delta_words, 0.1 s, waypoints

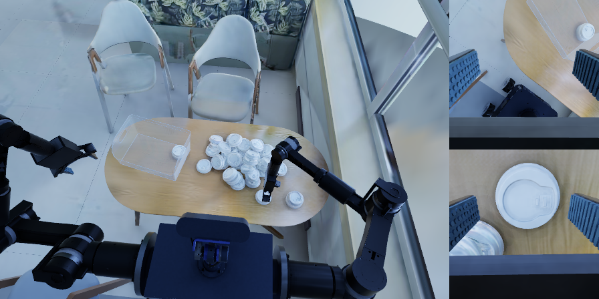R 230 1250 553, 0 100 -1, -17 -1 -98, 81. L -478 869 487, 4 95 31, 81 -21 54, 84. Camera 1296, 2 84 54, 100 -3 0

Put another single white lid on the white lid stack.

R left 3 tipaway 0 open 3
